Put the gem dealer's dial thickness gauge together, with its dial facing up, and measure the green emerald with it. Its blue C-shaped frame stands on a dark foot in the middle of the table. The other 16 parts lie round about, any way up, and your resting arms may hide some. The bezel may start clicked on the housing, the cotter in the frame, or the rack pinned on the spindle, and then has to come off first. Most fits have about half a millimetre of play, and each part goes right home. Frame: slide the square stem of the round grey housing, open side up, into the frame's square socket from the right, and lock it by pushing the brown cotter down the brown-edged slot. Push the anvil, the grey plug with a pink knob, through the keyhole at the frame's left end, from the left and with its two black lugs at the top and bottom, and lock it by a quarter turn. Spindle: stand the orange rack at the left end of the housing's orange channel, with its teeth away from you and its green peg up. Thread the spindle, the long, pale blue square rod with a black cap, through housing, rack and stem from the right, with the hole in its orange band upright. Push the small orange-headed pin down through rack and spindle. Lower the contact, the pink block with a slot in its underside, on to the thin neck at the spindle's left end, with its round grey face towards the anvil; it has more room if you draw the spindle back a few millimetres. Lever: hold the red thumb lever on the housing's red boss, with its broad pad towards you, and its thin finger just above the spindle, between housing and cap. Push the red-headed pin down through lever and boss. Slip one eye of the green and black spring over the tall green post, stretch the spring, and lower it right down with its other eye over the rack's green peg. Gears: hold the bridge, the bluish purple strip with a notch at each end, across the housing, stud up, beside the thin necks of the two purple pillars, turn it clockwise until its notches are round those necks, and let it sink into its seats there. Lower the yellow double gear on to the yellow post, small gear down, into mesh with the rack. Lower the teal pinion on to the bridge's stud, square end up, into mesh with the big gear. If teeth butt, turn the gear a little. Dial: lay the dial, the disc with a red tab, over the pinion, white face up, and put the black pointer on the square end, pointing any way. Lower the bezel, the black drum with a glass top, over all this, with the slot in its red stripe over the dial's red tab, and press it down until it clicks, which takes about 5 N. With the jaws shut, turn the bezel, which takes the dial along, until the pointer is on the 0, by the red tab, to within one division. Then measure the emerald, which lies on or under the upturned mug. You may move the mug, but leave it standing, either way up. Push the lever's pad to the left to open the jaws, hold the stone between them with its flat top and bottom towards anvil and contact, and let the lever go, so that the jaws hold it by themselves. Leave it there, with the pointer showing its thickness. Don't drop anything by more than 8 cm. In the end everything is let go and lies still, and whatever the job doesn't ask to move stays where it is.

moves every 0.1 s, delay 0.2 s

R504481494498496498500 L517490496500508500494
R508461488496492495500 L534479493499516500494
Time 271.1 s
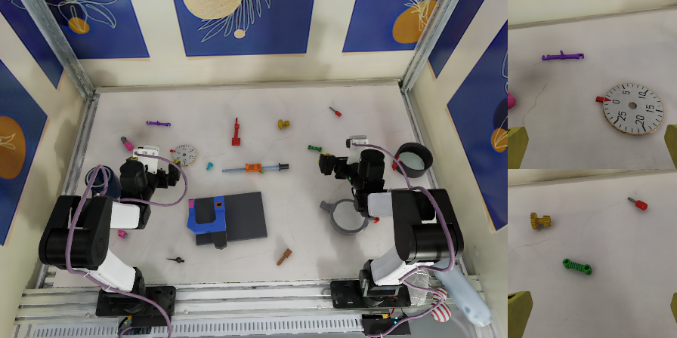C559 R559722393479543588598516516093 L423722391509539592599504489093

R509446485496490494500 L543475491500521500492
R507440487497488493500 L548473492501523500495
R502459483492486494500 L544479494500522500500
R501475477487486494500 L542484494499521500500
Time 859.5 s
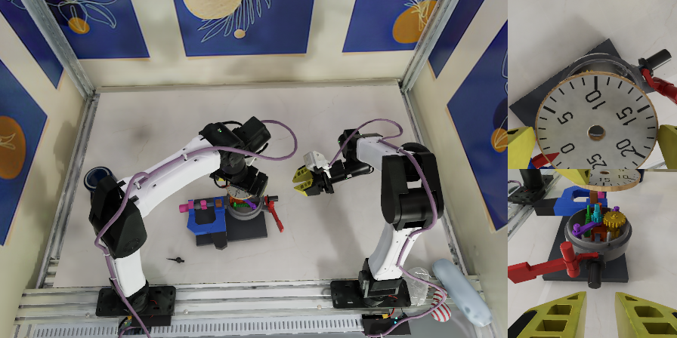C559 R521713359408535485484501599018 L487705356511598515590497457083

L501502497
L501501498
hold
hold
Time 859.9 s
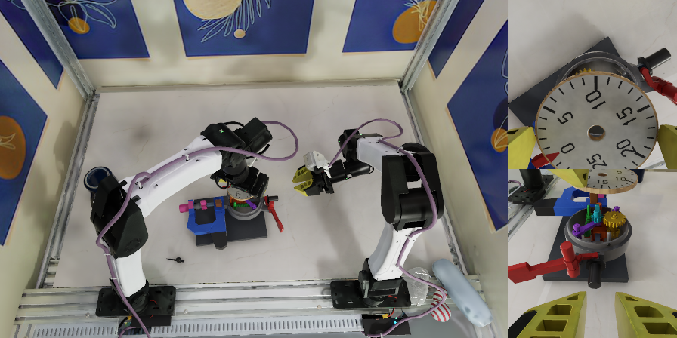C559 R521713359408535485484501599018 L487706356510598514591497458083

hold
hold
L501500492
L502500487
L502500483
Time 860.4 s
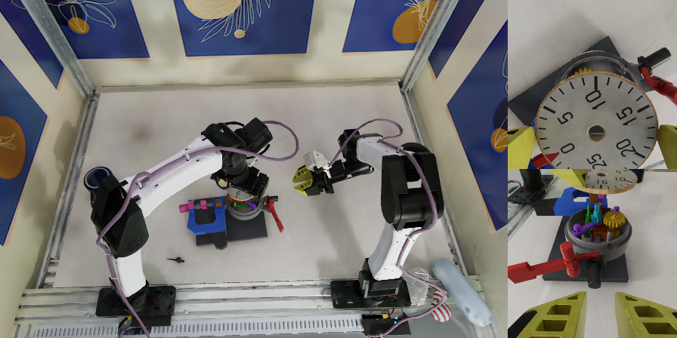C559 R521713359408535485484501599018 L487706356510599514591497458083

L498501487
L495500488
L494497490
L495495489
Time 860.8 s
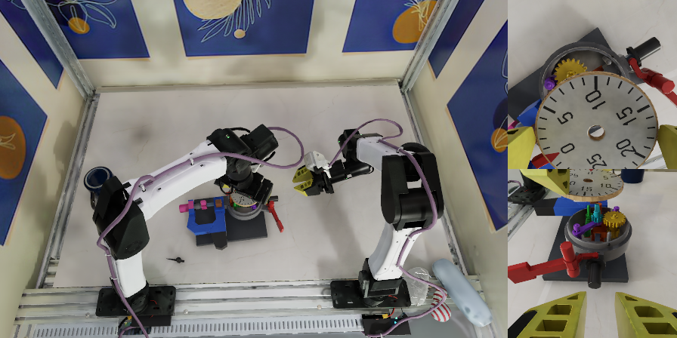C559 R521713359408535485484501599018 L490707352509599512590497457083

L496493489
L496493489503499499490
L496494490
L495494493
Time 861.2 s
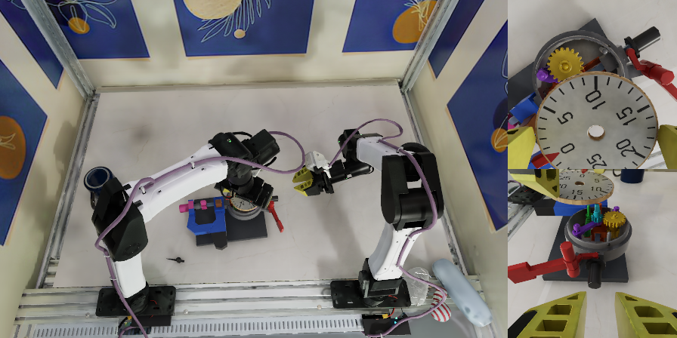C559 R521713359408535485484501599018 L490708349508599512590498457083

L494494496
L493494498
L493494498
L494494498
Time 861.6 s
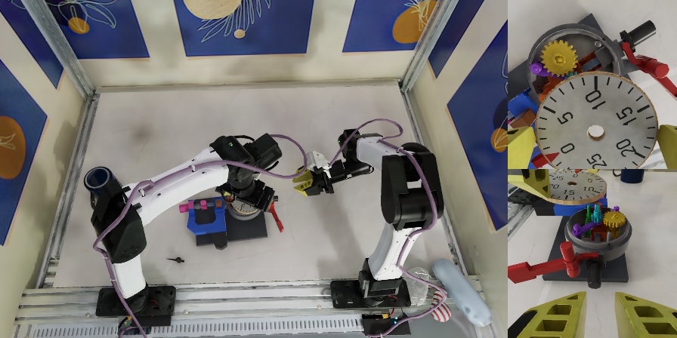C559 R521713359408535485484501599018 L490708347508599512591498458083

L496494499
L499497501
hold
L500502501
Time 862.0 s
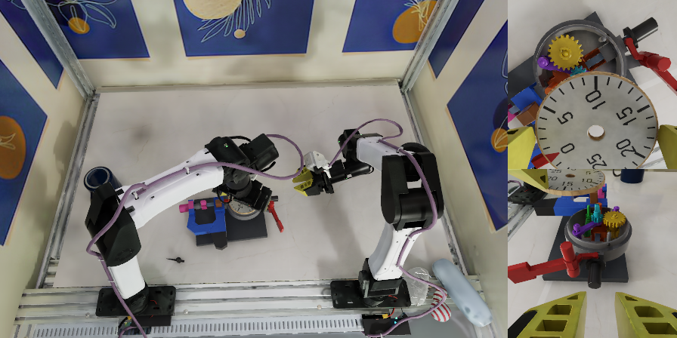C559 R521713359408535485484501599018 L489706346508599514591498458083

hold
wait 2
L488501508497504496490
L476502515495507493490
L466501521493511490490
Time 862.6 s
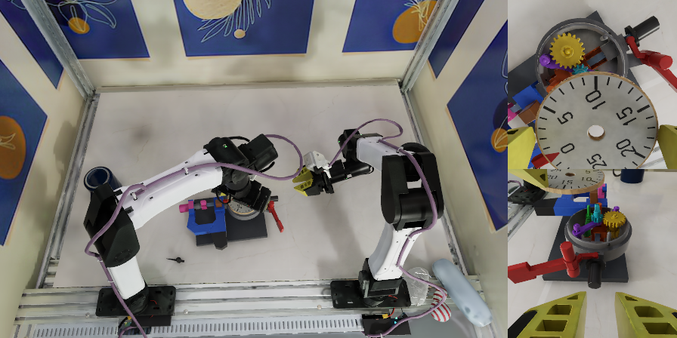C559 R521713359408535485484501599018 L488706346508599514591498458083

L466496523494514487490
L473497519494518485490
L477501515493521484490
L480507513493521484490
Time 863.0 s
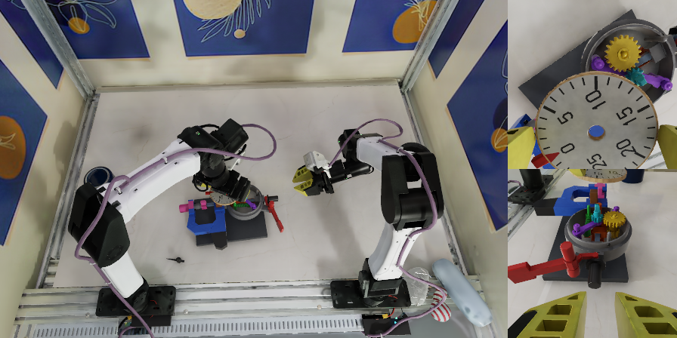C559 R521713359408535485484501599018 L476707353512599509590493458083

L482511512494520484490
L493509506496516487490
L497512505496515489490
L499515505496513490490
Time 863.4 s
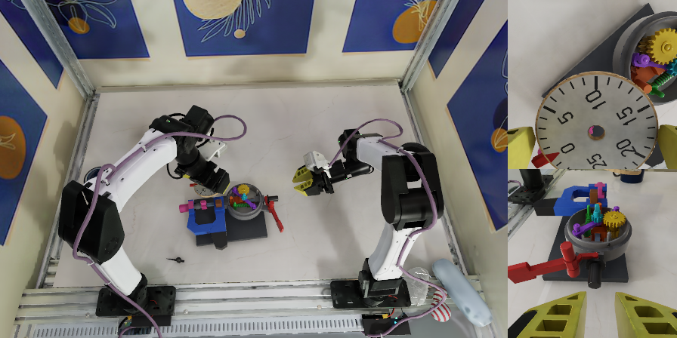C559 R521713359408535485484501599018 L464709360524597501583480448083

L497518506495512490490
L497517504495509492490
L499514504495508492490
L502512502496508492490
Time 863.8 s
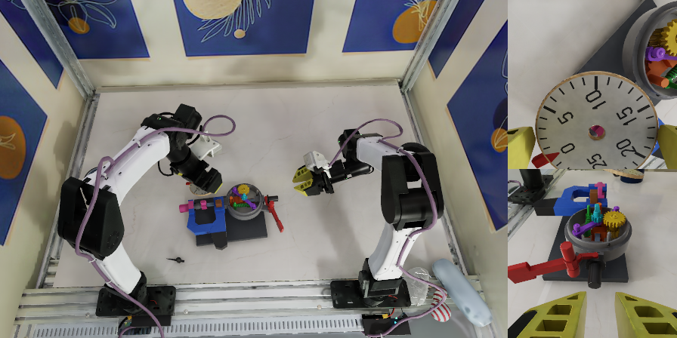C559 R521713359408535485484501599018 L460712362529596497577475441083

L501512503495507492490
L500512503496506493490
L501512502495505493490
L501511501496505493490
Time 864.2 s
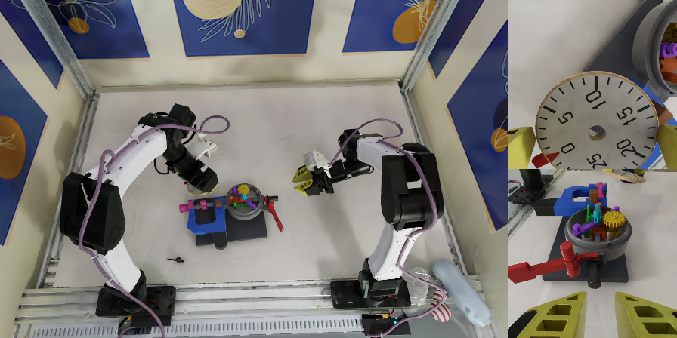C559 R521713359408535485484501599018 L458715363531595494574472439083

L501511501495505493490
L502510500495505493490
L504508499496504494490
L505506499496503494490
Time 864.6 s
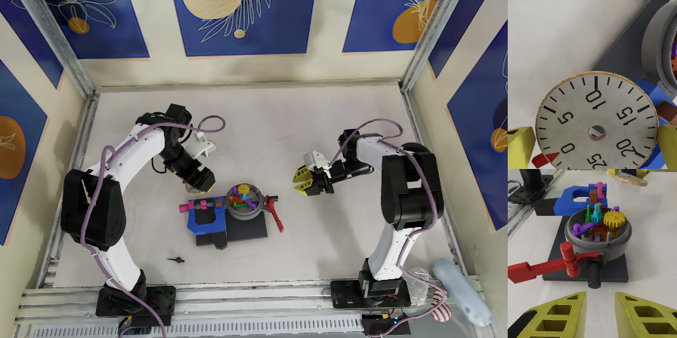C559 R521713359408535485484501599018 L457716365533594493572470437083

L506505498496503494490
L506505498496503494490
L506505498496502495490
L505504498497502496490
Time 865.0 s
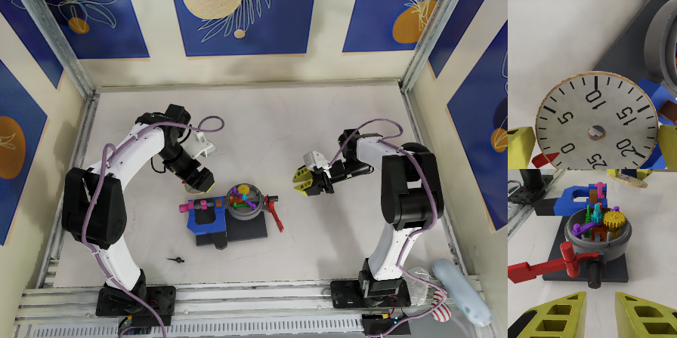C559 R521713359408535485484501599018 L457717365534594492570469436083

L503501499498501497490
L502500499
hold
hold
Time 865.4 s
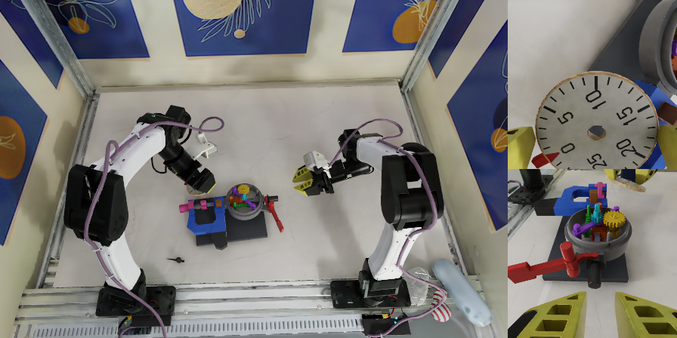C559 R521713359408535485484501599018 L458718364537592489568465436083

hold
hold
R493498501497505495500 L491499500
R486496501495510489500 L482497500
R481495501493515484508 L474496499
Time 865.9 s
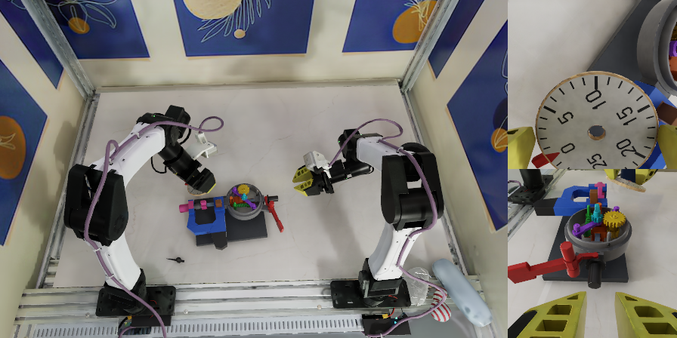C559 R521713360408535485485502599018 L458718364538592489568464436083

R477495502492517481508 L472495497
R478500508490520479509 L472494493
R481505510488522478505 L473492491
R482507510488523478506 L473491491
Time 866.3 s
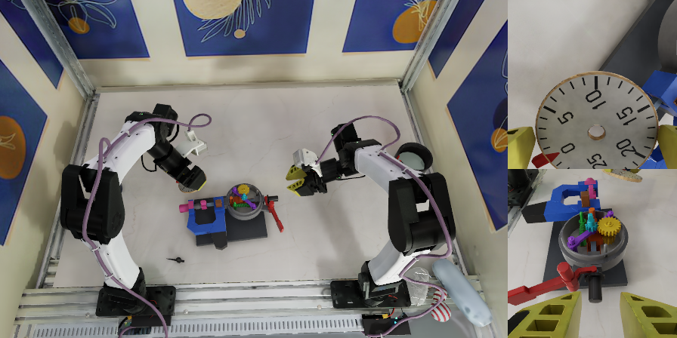C559 R515709358412547493495506600026 L450718367538592490569465437083

R483504511490524478500 L473490491
R483499513493524478507 L482490491
R482494516495524479505 L490491492
R483493516496524479507 L497491493
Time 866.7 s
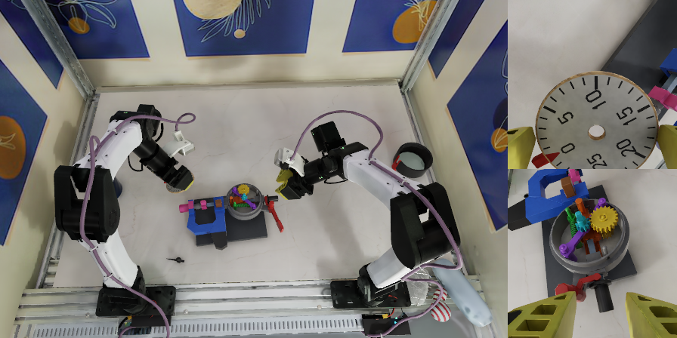C559 R509711358424565498514519597033 L442718366539592489569464438083

R485496513494524478505 L499491493
R487502510492524477507 L499491494
R488509509490524476505 L499491494
R490514507489524475507 L499491495
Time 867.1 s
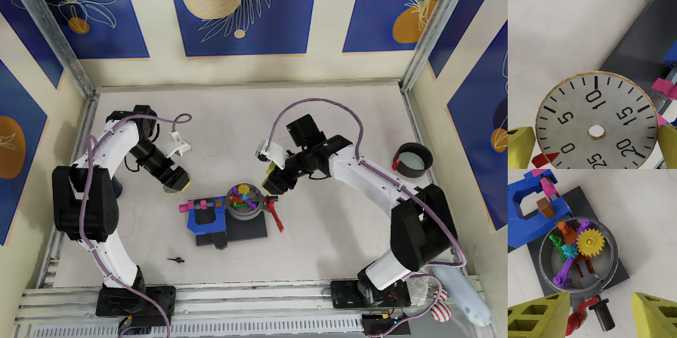C559 R501706360437577508533518593042 L441718366539592488568463437083

R491514506490524474505 L499492497
R491512505491524474507 L499494499
R492511504492524474505 L499497501
R493512503492523474506 L499499502
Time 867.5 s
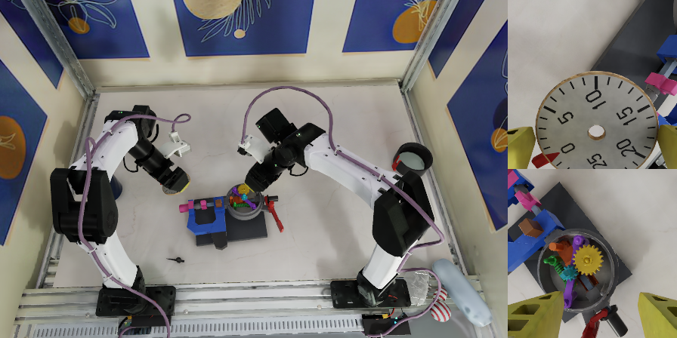C559 R494706362455589510552518583050 L440716364539591488568463437083

R494513502492523473500 L498500503
R495516501492523473507 L499500502
R496519499492522472505
R504524497494517477500
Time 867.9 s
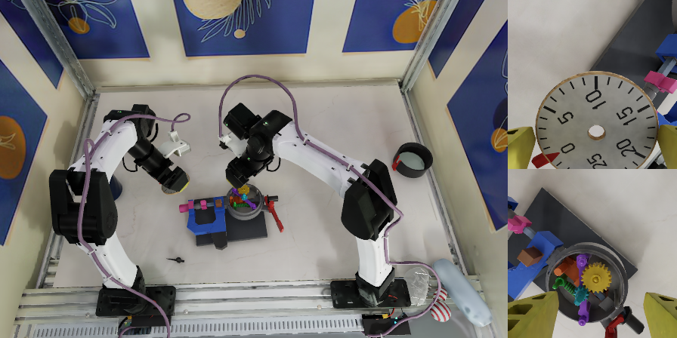C559 R486706364473596508569513571058 L440716364538592488568464436083

R511527495496512481500
R516526494497508485500
R511521498500506488500
R508523499500504490500
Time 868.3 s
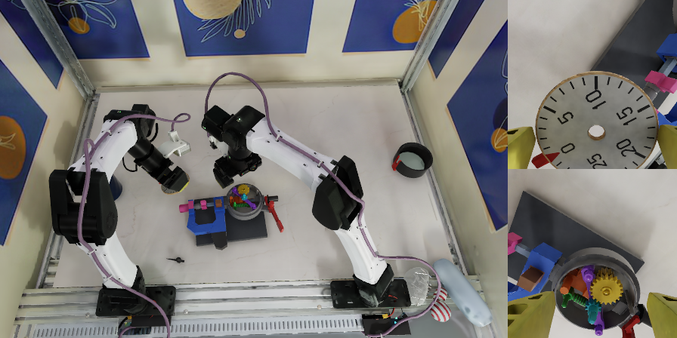C559 R483709364488599504580507560061 L440716364538592488568464436083

R507525500500503491500
R506527499500502491500
R505528500501501492500
R504527502502501493500
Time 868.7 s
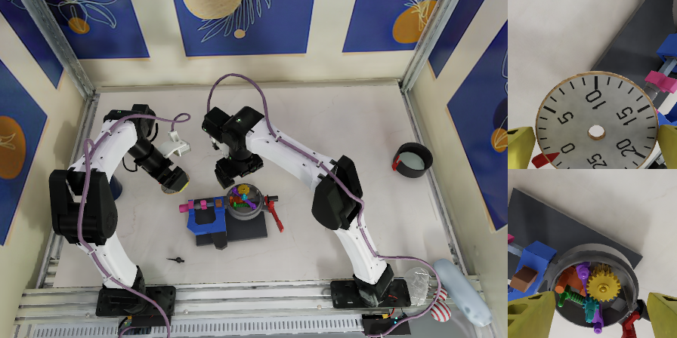C559 R484711363491600503582506557061 L440716364538592488568464436083

R502523503502501493500
R500518505503501495500
R500515505504501495500
R500515505504501495500
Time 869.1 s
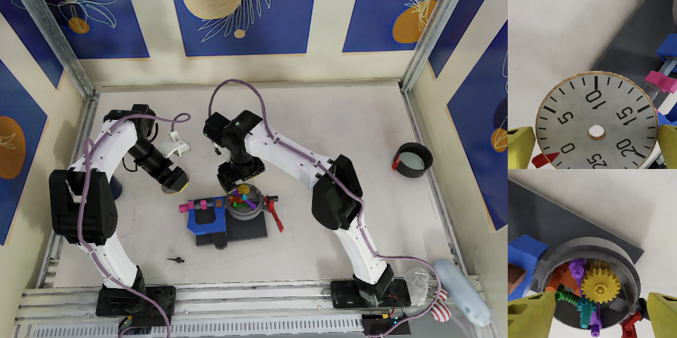C559 R486714362494600501582505557061 L440716364538592488568464436083

R500515504503501495500
R501515504503501495500
R501515503502500495500
R501512502502500496500
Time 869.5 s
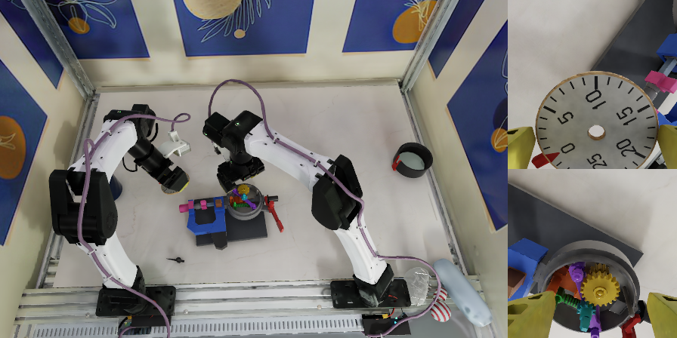C559 R485714362494600502582504557061 L440716364538592488568464436083

R501506501
R500501501
R500498501
R500498500
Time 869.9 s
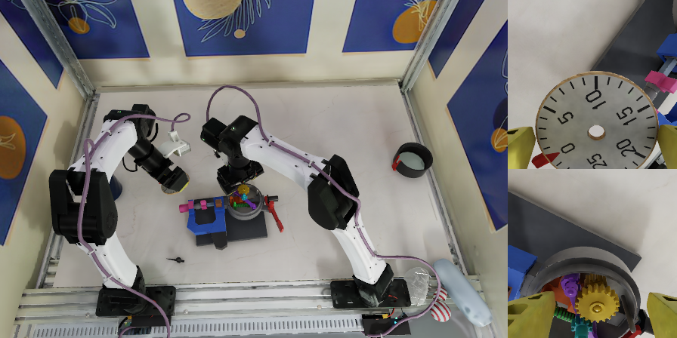C559 R486718363498600504582499557061 L440716364538592488568464436083

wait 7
R499499500
R498499501
R497500501
R495500502
R495501502
R494502503
R494503503
R494504503
R494504503
R495505502
R496505501
R496505501
R497505500
